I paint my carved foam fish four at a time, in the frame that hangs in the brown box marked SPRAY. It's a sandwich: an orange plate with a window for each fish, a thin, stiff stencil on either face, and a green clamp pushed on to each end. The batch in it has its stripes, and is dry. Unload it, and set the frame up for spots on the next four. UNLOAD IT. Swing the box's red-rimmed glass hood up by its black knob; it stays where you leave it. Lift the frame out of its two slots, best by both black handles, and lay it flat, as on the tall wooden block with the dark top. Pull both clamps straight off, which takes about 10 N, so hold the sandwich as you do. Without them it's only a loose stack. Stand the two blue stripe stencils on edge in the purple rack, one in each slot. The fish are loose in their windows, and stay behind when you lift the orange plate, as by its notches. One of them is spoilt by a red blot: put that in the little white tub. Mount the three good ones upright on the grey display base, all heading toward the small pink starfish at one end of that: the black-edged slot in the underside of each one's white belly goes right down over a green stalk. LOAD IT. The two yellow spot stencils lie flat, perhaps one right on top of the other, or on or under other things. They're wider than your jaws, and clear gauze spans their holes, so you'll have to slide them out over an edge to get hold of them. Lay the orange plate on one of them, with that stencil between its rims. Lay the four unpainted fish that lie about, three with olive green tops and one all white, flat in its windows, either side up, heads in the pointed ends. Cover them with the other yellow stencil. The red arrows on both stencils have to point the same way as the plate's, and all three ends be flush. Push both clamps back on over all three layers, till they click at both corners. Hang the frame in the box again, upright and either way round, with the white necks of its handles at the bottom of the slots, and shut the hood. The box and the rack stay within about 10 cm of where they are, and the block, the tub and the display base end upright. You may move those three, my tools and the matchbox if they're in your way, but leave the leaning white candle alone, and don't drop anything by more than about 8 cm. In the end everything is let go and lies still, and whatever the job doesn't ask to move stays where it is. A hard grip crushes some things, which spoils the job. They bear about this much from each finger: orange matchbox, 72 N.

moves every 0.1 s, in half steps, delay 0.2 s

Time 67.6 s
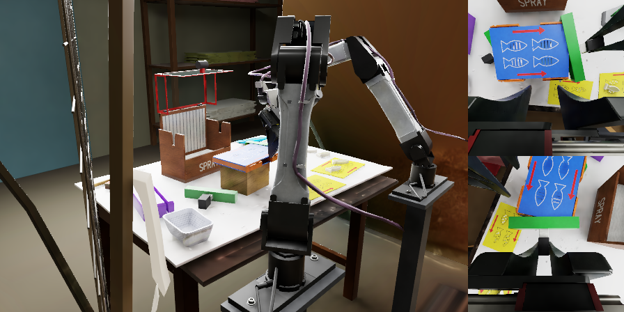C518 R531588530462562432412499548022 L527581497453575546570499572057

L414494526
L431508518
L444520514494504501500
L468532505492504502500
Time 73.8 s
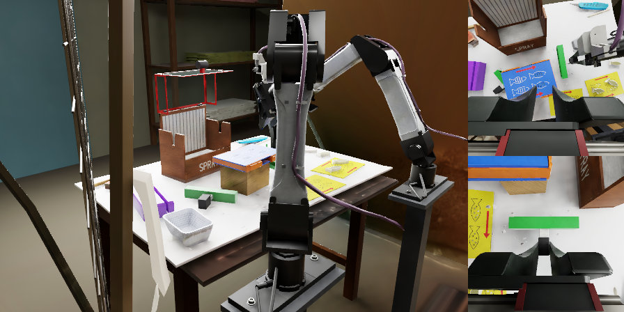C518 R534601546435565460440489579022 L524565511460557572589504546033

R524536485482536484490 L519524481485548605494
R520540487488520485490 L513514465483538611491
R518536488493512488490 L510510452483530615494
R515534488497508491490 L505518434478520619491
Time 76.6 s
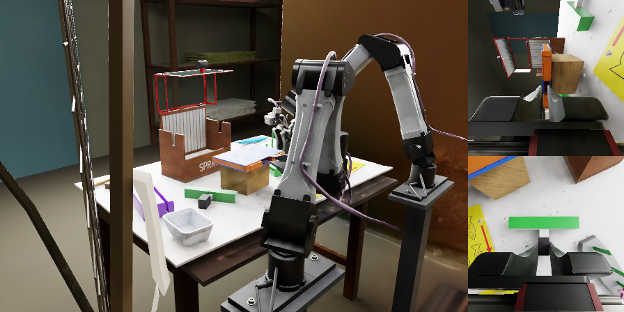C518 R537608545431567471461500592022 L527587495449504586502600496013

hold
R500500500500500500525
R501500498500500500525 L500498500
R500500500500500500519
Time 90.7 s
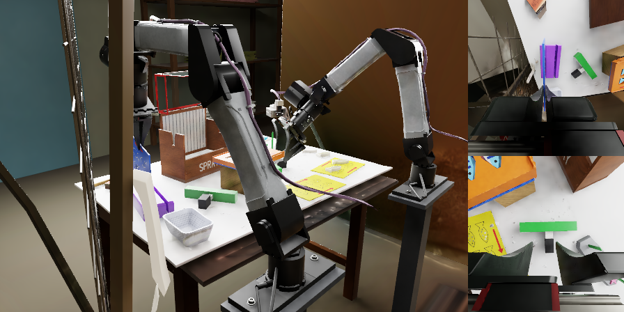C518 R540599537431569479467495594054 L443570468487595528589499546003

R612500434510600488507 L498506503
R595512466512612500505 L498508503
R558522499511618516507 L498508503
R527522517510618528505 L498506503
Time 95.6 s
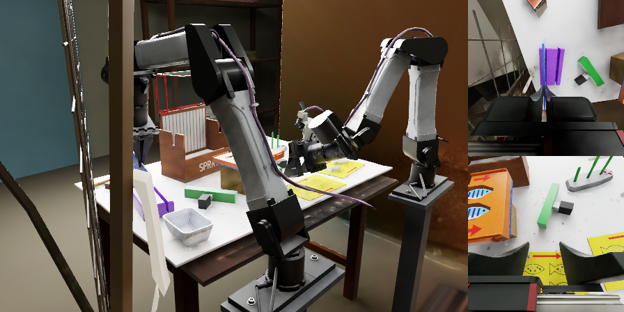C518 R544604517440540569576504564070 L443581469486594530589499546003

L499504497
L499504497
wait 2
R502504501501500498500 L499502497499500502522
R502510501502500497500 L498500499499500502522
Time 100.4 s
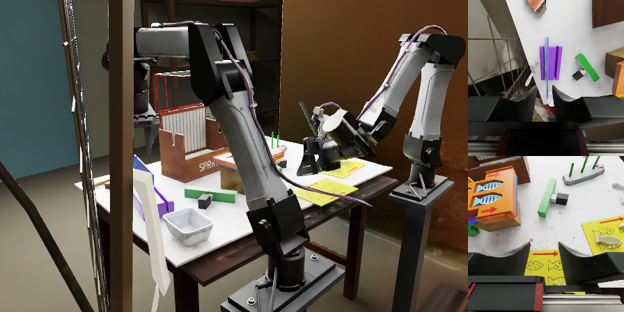C518 R552600511441541570578507562063 L445574469486595528590500544038

R435430608481484459493 L655460496503550525512
R413426613478470460489 L661482516504566519518
R408438610477458461493 L656500542507576512512
R425460616475450465489 L638520577509584501518
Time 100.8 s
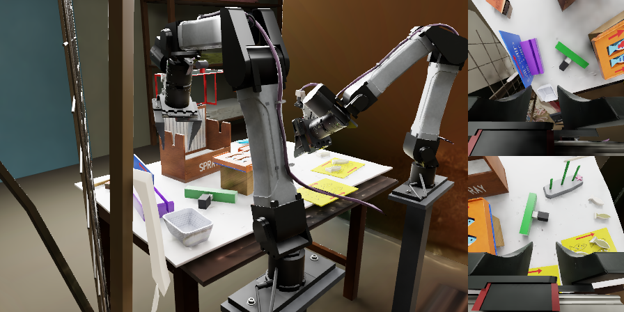C518 R548588534457557570583495556049 L472569472485593532598510516063

R436468625475448469493 L628532597511588490512
R459488633472448477492 L623536615514590483514
R474506636471446486495 L624542628515590476508
R492526619472450492500 L620534616518582476500
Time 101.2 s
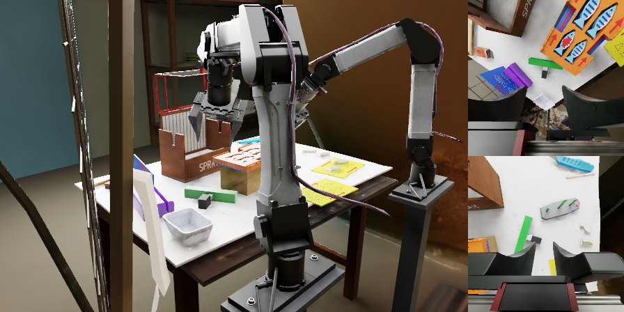C518 R541582554460572557574489566038 L490572484498592539597511478082

R497536600475454498500 L616524601521574475500
R484536561482462502500 L585524564517554480500
R473536535487470506500 L559530541514536485500
R472524513492478505500 L534522517508520491500
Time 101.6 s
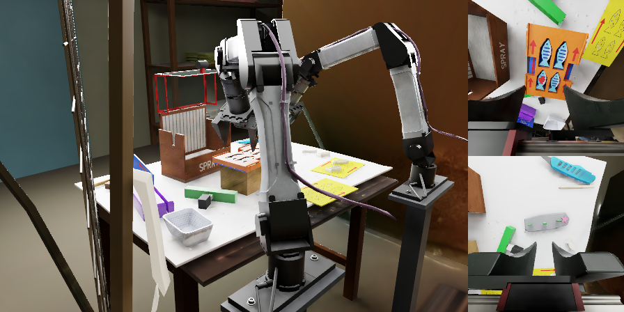C518 R543586578457581539562495578035 L508580503526588540579504439087

R477512506494484506500 L525518502503512492500
R480500506497488505500 L523520494498508492500
R481498507498492506500 L520520494497506491500
R486502507497492505500 L520518494495506492500
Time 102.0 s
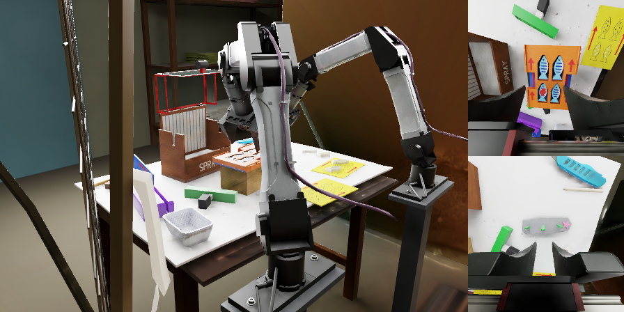C518 R542589578455583534557497582035 L510581506529586542576507435087

R487504506497494505500 L520518494497504493500
R490504505498494503500 L516516494497504493500
R496502507 L512510496
R498498506 L506502499
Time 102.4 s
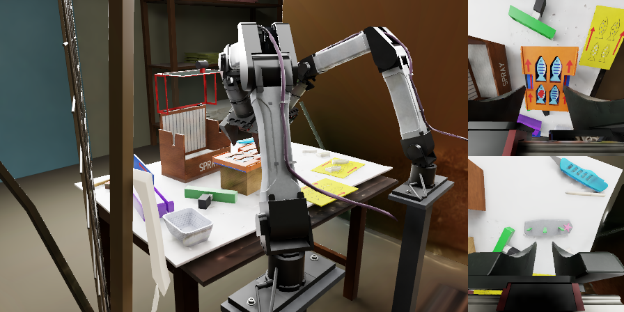C518 R540589578453582532555499584035 L512583505532586541574504433087

R501498506
hold
hold
hold
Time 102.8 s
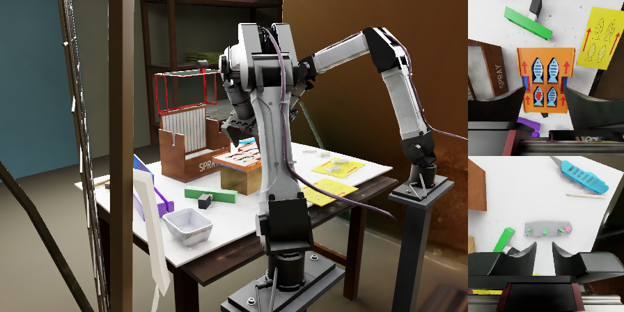C518 R539589579452582531554500584035 L512583505533585540574503433087

hold
R498504503 L499502502
R495510504 L500504500
R492514505 L500508500497500501500
R491516503 L500508500
R488518504 L500510500
R485520505 L500508500497500501500
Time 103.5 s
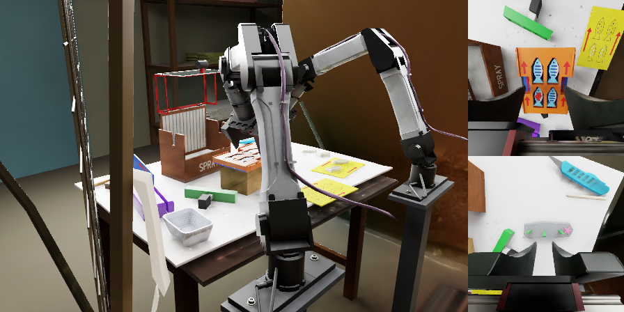C518 R538591580452582531554500584035 L512584505534585540574502433087

R485520505 L500508500
R486520503 L500510500497500501500
R487514501 L500508500
R488512500 L500508500497500501500
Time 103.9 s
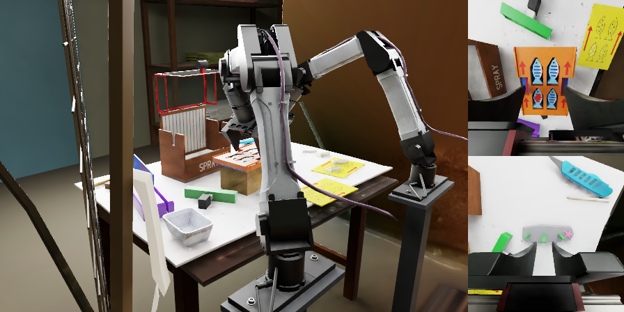C518 R537594582452582531554500584035 L512585505534586539574501433087

R488512500 L500508500
R487514501 L500508500
R490516501 L500508500497500501500
R491510499 L500506500
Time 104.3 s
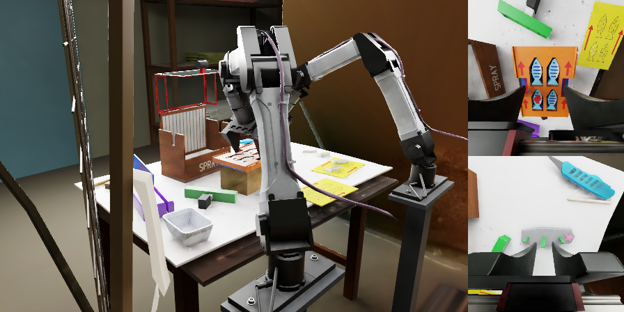C518 R535596583452582532554500584035 L512587505534586538574500433087

R495506497
R495500497
R496500495
R496500495
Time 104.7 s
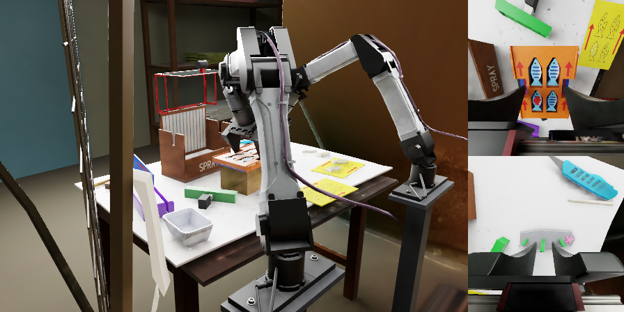C518 R535598583452582531554500584035 L513588505534586537574500433087

R498500496
hold
R498502496
R498500496
R498500496
L497496501
L497496501
L498496503
L498496503
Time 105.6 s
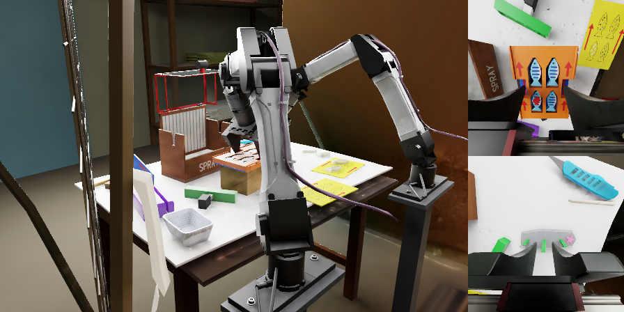C518 R534598583452582531554500584035 L513588505534587537574499433087

L498496503
L498496503
L498496503
hold
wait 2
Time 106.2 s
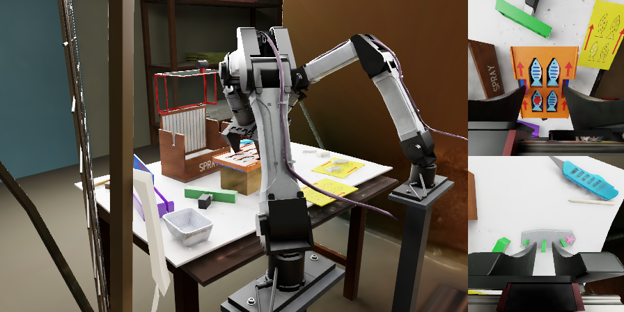C518 R534598583452582532554500584035 L513587505534586537574500433087

hold
R500500500500498500466 L498502499499500502474
R500500500500498500466 L500500500500500500474
R500500500500498500485 L500500500500500500485
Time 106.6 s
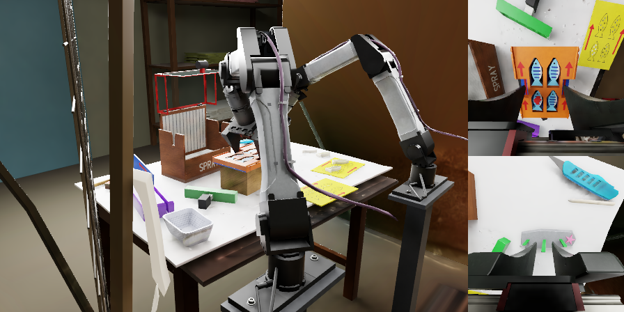C518 R534598583452582532554500584025 L513587505534587537574500433081

R500500500500498500493 L500500500500500500486
R500500500500498500493 L500500500500500500485
R502500501501500498493
R502496501 L500496500
R501492503502500501493 L500492500502500501490
R499490502 L500488500
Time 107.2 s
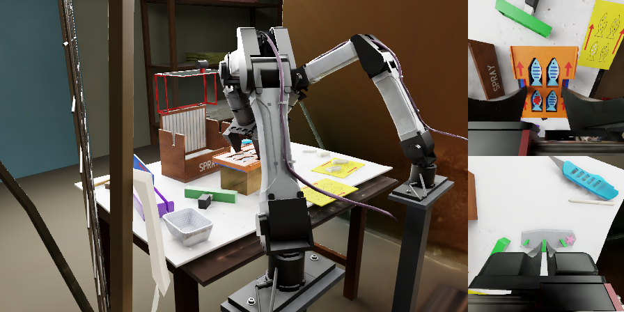C518 R535598583452582531554500584008 L513587505534587537574500433076

R497486501 L500486500504500500490
R500482504504498505493 L499482502
R500476507504496505493 L500476500506500502490
R499472509506494506493 L499472502508500503490
R499468509506492506493 L500468500509500501490
R497468508506488506493 L500462500511500502490
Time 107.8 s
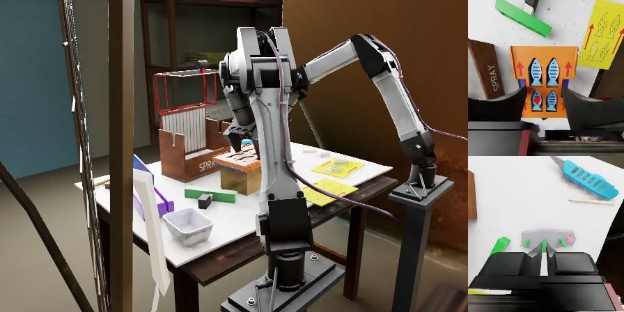C518 R535598583452582531554499584008 L513587505534587537574500433076

R496468509506484506493 L500458500511500502490
R498468511506480506493 L500452500512500503490
R499470513506480506493 L499448502515500503490
R500476514504480505493 L499446502515500503490
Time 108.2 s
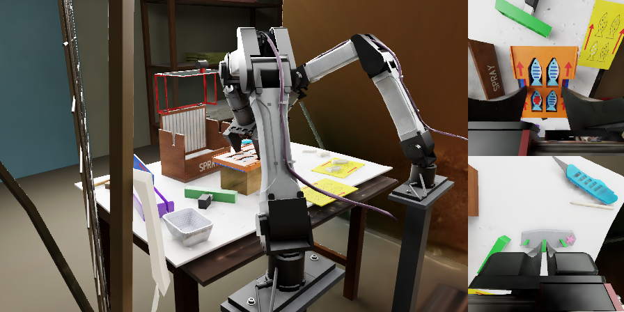C518 R534596582450581529548498588008 L513587505534587537574500433076

R501480513502480504493 L500442500515500503490
R501484513502478504493 L500440500515500503490
R501492513502478504493 L499438502517500504490
R502496511501478503493 L499440502515500503490
